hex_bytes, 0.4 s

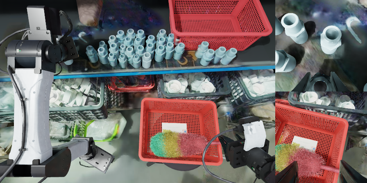R 286 533 92, -16 72 68, 97 0 23, 50. L -257 458 368, -25 73 63, 94 2 35, 24. Camera 800, 0 91 42, 100 0 0

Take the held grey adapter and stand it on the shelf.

8077FA7F97FC80A7DE7B97A78058598077FA803FFF
